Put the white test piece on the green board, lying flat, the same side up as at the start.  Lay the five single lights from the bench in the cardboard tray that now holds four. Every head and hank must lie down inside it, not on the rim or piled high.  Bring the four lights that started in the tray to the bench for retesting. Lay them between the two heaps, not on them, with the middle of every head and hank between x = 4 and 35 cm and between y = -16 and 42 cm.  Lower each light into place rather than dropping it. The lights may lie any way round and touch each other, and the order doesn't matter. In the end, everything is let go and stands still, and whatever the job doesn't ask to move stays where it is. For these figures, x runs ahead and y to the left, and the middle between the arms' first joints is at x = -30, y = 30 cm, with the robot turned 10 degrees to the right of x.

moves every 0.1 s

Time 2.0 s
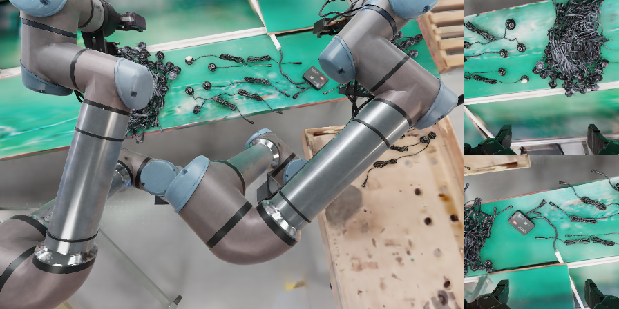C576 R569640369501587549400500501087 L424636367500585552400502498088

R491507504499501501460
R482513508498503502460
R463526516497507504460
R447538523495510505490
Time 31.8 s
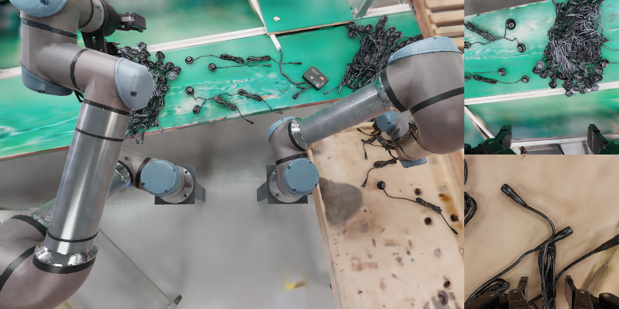C576 R673773337500600500439500579040 L424636367500585552400502498088

R501498500
R501486500500500500465
R501474501500500500478
R501450501500500500478
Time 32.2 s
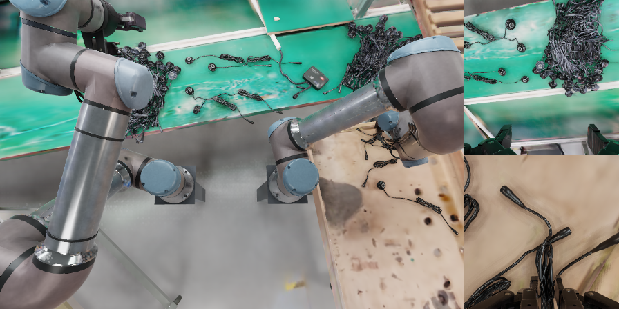C576 R673770337499600500439500579022 L424636367500585552400502498088

R501429501500500500478
R500411500
R500399500
R499394500
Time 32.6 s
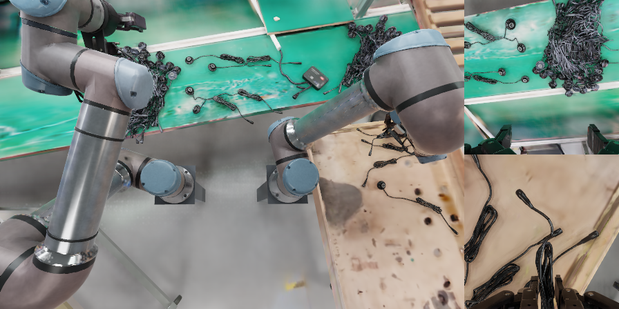C576 R674751337499600500439500579022 L424636367500585552400502498088

R499393500
R499408500
R499422500
R499447500
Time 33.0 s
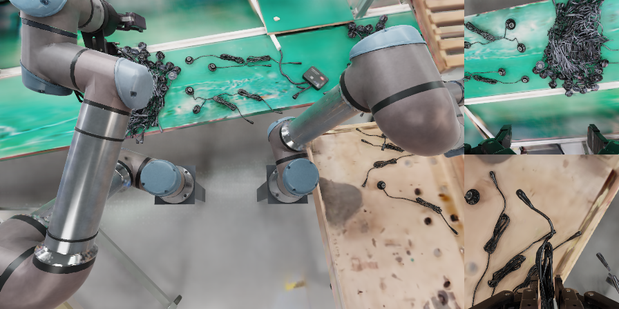C576 R673728337499600500439500579022 L424636367500585552400502498088

R500467500
R500482500
R500491501
R501496501
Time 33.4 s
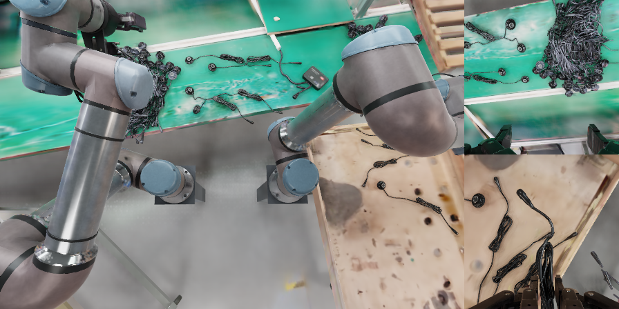C576 R673722337499600500439500579022 L424636367500585552400502498088

hold
hold
hold
hold
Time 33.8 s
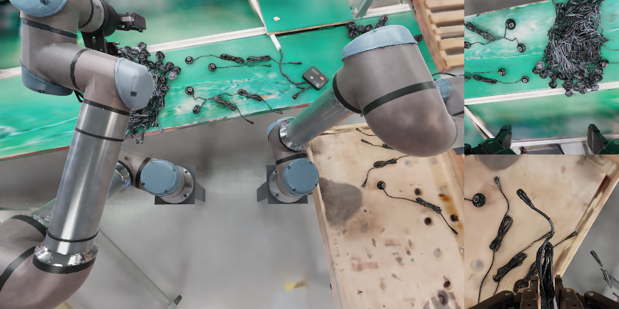C576 R673721337500600500439500579022 L424636367500585552400502498088

hold
hold
hold
hold
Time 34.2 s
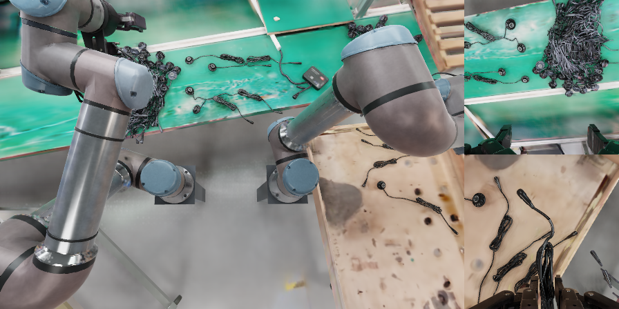C576 R674721337500600500439500579022 L424636367500585552400502498088

hold
hold
hold
hold
